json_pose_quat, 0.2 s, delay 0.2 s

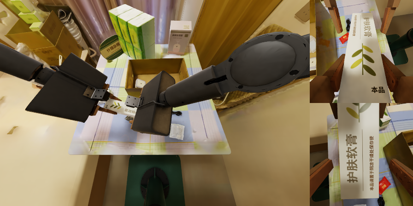R 445 64 210, 11 60 -79, 98 -18 0, 72. L 454 129 230, -10 -60 -80, -98 18 -1, 36. Base. Head 0 66. Camera 346 -1 494, 41 0 -91, 0 -100 0
{"right": {"position": [0.445, 0.064, 0.210], "rotation": [0.207, -0.729, -0.605, -0.246], "gripper": 0.072}, "left": {"position": [0.454, 0.129, 0.230], "rotation": [0.241, 0.607, -0.728, 0.208], "gripper": 0.036}, "base": [0.000, 0.000, 0.000], "head": [-0.001, 1.150]}

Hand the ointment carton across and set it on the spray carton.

{"right": {"position": [0.437, 0.031, 0.253], "rotation": [0.207, -0.729, -0.606, -0.242]}, "left": {"rotation": [0.241, 0.607, -0.728, 0.209], "gripper": 0.032}, "base": [0.000, 0.000, 0.002]}
